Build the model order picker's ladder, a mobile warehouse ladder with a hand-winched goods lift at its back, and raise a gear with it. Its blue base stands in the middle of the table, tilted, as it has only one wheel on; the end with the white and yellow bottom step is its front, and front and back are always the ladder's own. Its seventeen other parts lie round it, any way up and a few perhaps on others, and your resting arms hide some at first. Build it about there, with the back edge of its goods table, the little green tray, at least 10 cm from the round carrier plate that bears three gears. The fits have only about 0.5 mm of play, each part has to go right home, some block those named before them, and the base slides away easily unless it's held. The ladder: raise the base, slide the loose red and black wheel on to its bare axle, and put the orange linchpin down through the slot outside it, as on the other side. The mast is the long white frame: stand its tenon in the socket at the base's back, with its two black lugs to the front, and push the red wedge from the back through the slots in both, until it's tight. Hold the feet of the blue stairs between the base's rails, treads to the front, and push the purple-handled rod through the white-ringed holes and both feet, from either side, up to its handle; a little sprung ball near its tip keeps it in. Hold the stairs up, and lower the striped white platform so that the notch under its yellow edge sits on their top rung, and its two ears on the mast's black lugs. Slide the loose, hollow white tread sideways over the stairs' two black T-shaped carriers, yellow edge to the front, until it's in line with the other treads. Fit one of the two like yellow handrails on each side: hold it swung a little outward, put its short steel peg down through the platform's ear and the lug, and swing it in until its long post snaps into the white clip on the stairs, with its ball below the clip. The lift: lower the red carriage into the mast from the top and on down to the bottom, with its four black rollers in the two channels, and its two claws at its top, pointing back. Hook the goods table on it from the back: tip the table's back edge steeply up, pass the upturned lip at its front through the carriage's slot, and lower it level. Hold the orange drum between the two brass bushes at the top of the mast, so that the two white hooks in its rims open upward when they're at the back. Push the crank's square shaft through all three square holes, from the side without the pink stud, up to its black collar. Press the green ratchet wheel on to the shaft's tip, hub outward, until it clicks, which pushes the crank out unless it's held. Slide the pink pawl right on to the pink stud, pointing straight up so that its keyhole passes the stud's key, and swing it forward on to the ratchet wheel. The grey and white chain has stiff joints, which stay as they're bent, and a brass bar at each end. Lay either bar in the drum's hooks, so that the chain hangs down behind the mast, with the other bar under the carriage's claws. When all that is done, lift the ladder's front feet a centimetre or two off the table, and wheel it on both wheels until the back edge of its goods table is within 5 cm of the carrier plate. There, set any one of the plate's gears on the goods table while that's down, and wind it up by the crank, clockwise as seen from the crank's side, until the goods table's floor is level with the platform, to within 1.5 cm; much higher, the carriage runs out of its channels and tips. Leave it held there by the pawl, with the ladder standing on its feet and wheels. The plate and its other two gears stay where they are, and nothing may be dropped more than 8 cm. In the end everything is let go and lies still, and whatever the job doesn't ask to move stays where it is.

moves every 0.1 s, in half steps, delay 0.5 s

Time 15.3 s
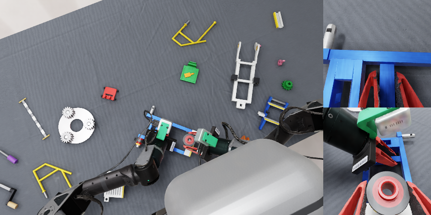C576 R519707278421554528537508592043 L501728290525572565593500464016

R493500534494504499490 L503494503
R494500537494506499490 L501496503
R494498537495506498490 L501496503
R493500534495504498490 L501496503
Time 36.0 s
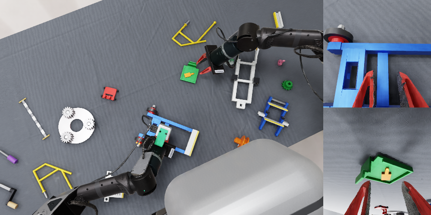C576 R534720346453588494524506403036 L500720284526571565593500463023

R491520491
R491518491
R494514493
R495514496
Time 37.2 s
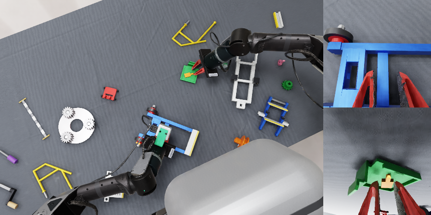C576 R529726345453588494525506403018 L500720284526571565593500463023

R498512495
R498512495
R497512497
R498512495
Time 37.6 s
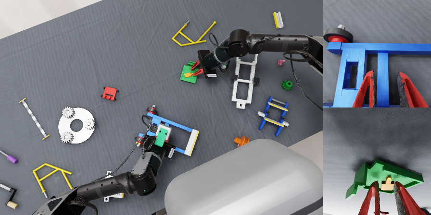C576 R528727345453588494525506403018 L500720284526571565593500463023

R496512494
R496512494
R497512497
R499508497497500501482
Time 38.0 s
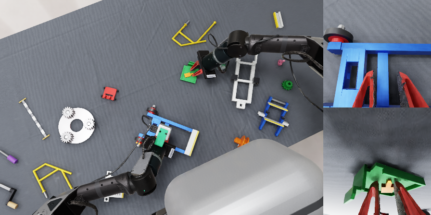C576 R528728345453588494524506403018 L500720284526571565593500463023

R500508496497500501482
R500506496500502500494
R500506496500500500495
R502506495500500500495
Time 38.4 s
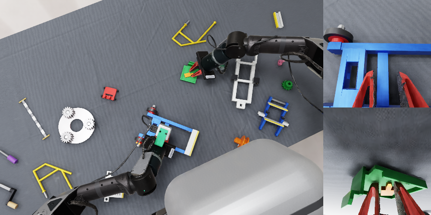C576 R527729345453588494524506403018 L500720284526571565593500463023

R502506495498500499495
R502506495
R502504496
R502504496
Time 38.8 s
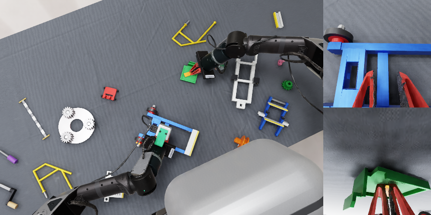C576 R527729345452588494524507403005 L500720284526571565593500463023

R502504496
R502504496
R502504496
R502504496
R502504496
R502504496
R502504496
R502502496
R501502498
R501504498
R501504498
R502490496 L495498498503500497500
R502478496 L490494493508502493500
R502468501 L484494491508504493500
R497456512 L481500489506504492500
R493454519505502504495 L484502491504502495500
R487452518504500506495 L480498486504500495508
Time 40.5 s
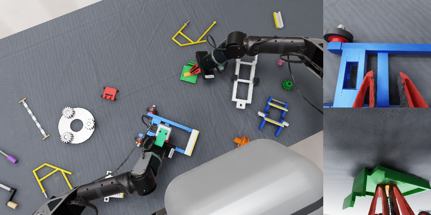C576 R527729345452588494524506403005 L500719284527570566593500463023

R486454516504498506495 L483488484506502492508
R484454517504498506495 L477486483508504493505
R484454517504498506495 L473486483508504493500
R484454515504498506495 L473488483508502493500
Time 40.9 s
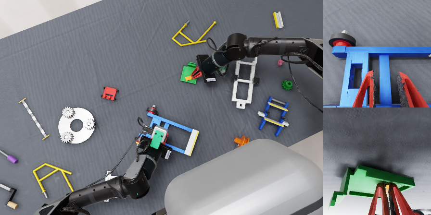C576 R528728341454588491525503403005 L497718284532565569592497460023

R483454514504498506495 L473488481508502493500
R485460518504498506495 L481494485504502495500
R482460511504496506495 L482492487502502496510
R478458505501494507495 L484484486505502494510
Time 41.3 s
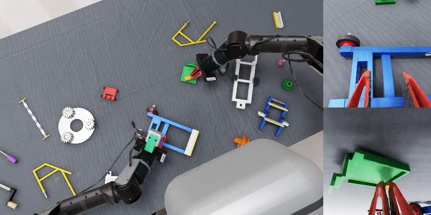C576 R527724340454588488527501404005 L495714282538558572590494457030

R475454502501492507495 L482478487508502493505
R473454501501494507495 L480480486507504494500
R470454499501494507495 L480480486507504494500
R470456497500492509495 L479478488507502494500
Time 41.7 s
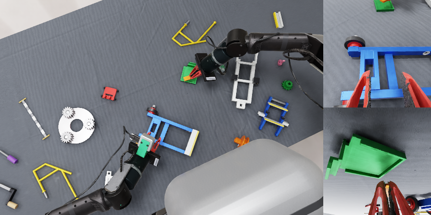C576 R526722338453587485529499404005 L491711279542553573589492455035

R472456498500492509495 L479478488509502495500
R476460504501494507495 L482482492506502496500
R474460504501494507495 L484484493505502498507
R473460501501494507495 L487478494506502496507
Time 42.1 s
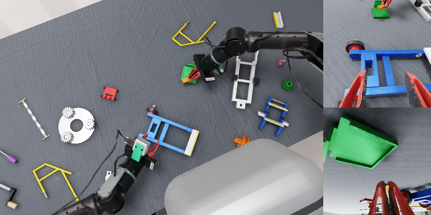C576 R523718334453586480533496406005 L489707277547547575587489452040

R473460496501492507495 L488474492507502494500
R473460496500492509495 L485474493507504494500
R471460496498492508495 L485474493506504496500
R471460496498492508495 L483474494508502497500
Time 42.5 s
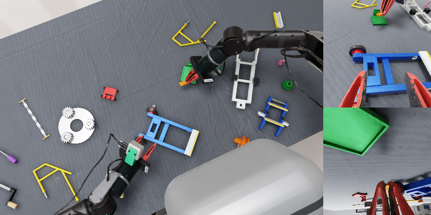C576 R520715331452584474539493408005 L486703275550542576586488450042

R470460497500494509495 L485472495509502495500
R477466507502496505495 L489482495505502498500
R478466505501496507495 L491486500503502499500
R473464501500494509495 L495484502503502497500
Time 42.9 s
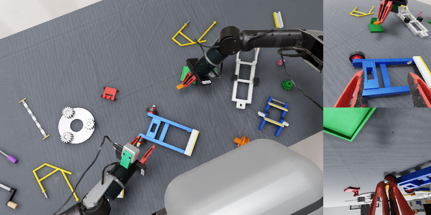C576 R517713326452581467544490411005 L485697274554536576584486447046

R473464496500494509495 L494480504505502498500
R472462498500494509495 L494482504505502498500
R473462496500492509495 L496482505
R473464496500492509495 L496482505503502497500
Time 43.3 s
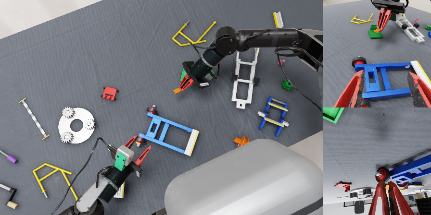C576 R515710322452579462549488414005 L483693273556532577583486446046

R471464496500494509495 L496480505503502497500
R478468505501496507495 L494488504
R479468503501496507495 L497492507503500499500
R476466500501494507495 L502490510
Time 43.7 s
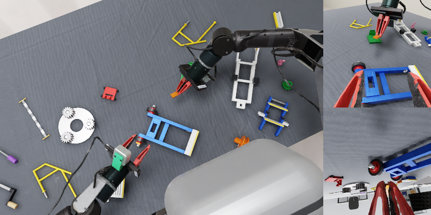C576 R511708317452576456554486417005 L482690274557528577582485445046

R473464496500492509495 L504490511503502499500
R473462496500494509495 L503490512
R473464496500494509495 L502492514
R474464495500492509495 L502492514503502499500
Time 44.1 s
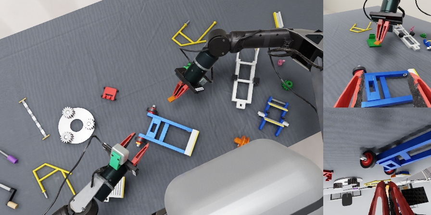C576 R509706314452573451558484420005 L482687274558526577581484444046

R474466495498494508495 L502490514
R473466496498494510495 L506494516
R475466497499494511495 L509498519
R476468495498494508495 L511500520
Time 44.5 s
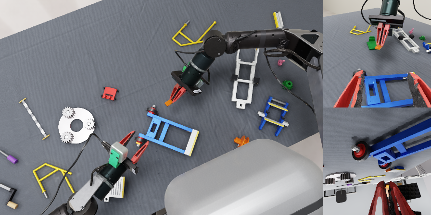C576 R506703309453569445564483425005 L482685276559525577581484443046

R477468494498494508495 L511500518
R476470495500494509495 L510500518503500499500
R477470498500496509495 L510500518
R478472501498496508495 L508502517
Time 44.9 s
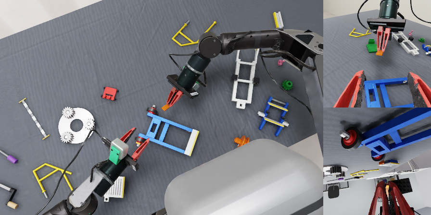C576 R503701304454564439569482429005 L483684279559524577580484443046

R481474502501496507495 L507500514
R480476504501498507495 L505500509
R483474503501498507495 L502502505
R484474506501498507495
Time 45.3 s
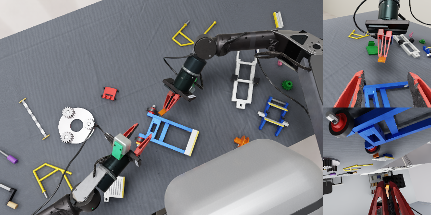C576 R500698300455560434573482434005 L484684282559523577580484443046

R483476508501500507495
R483476508502500505495
R485478509502500505495
R485478509504500506495
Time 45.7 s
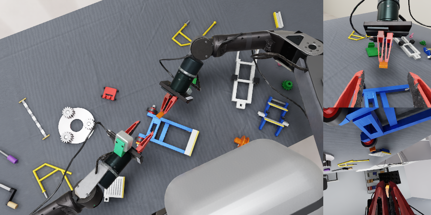C576 R498696297456557431576482437005 L485684283560523577580484443046

R486480511504500506495
R487478509504500506495
R487480509
R486480511502500505495
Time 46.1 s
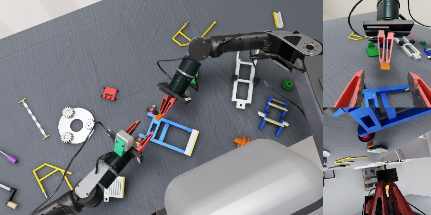C576 R497695296457555428577482439005 L485684283560523577580484443046

R488480512
R488480512
R489480510
R489480510502500505495
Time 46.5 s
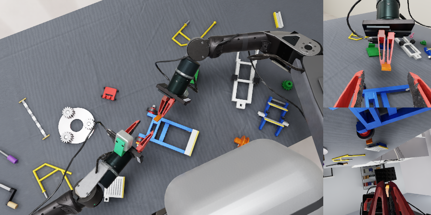C576 R497695295457554428578482440005 L485684283559523577580484443046

R487480509
R486482511
R488482512
R488482512505502504495
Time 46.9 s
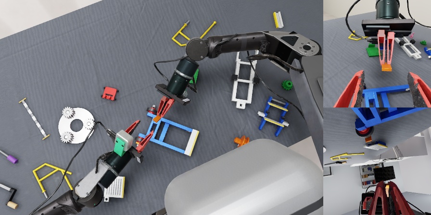C576 R496694294457553427579482441005 L485684283559523577580484443046

R489482510504500506495
R489480510
R488482512
R490484513
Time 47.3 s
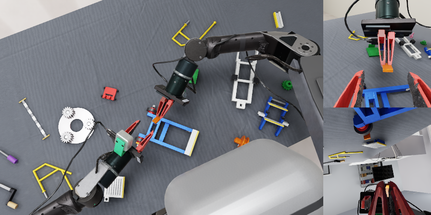C576 R495693293458552426580482442005 L485684283559523577580484443046

R491484516
R491484516
R491484516
R494488513
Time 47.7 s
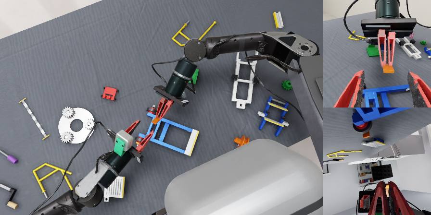C576 R495693292458551425581483443005 L485684283559523577580484443046

R495490511
R498494505
R498496504
hold
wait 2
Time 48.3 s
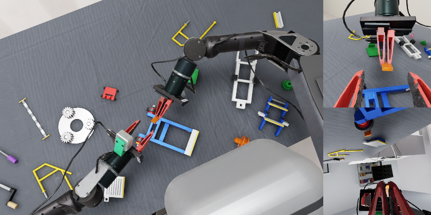C576 R494692293457551426581484443005 L485684283559523577580484443046

hold
L505502504500500500482
L510506511500500500482
L513508515500500500490
L514508513
L513506510
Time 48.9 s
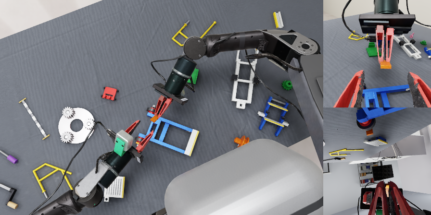C576 R494691294457552426580485443005 L485684283559523577580484443046

L511506509
L511508509
L506506505
L506506505
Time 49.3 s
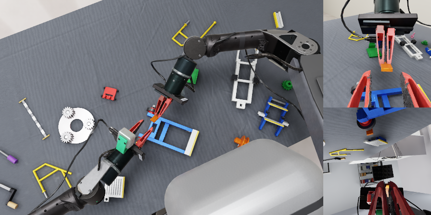C576 R494691294457552426580485443005 L487685286559523577580485443029

L506504505
L506504507
L506504505
L504504506
